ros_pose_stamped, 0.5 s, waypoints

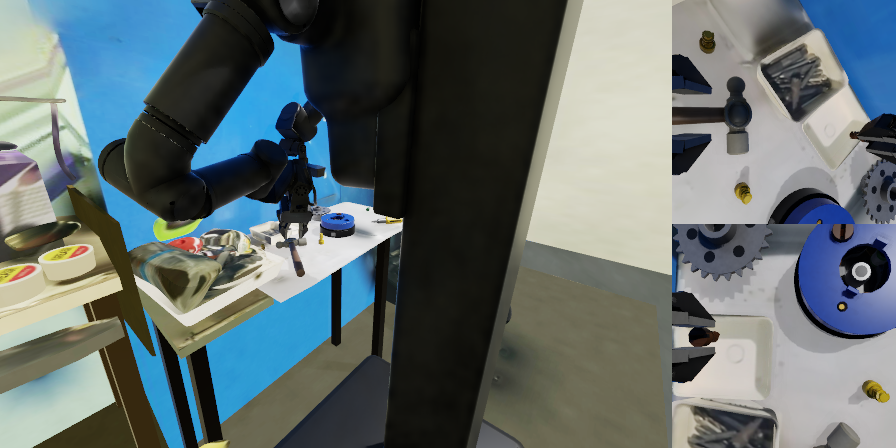R 386 -138 70, 0 0 -100, -8 100 0, 18. L 220 15 69, 44 -24 -86, -57 -82 -6, 35. Camera -402 537 393, 62 -70 -35, -75 -66 0
right_pose: {position: {x: 0.3856, y: -0.1384, z: 0.0697}, orientation: {x: -0.038, y: 0.999, z: 0.001, w: 0.002}}
right_gripper: {position: 0.0176}
left_pose: {position: {x: 0.2202, y: 0.0146, z: 0.0686}, orientation: {x: 0.920, y: -0.293, z: 0.256, w: 0.051}}
left_gripper: {position: 0.0348}

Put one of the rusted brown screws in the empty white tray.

right_pose: {position: {x: 0.3851, y: -0.1373, z: 0.0521}, orientation: {x: -0.037, y: 0.999, z: 0.002, w: 0.001}}
right_gripper: {position: 0.0000}
left_gripper: {position: 0.0355}
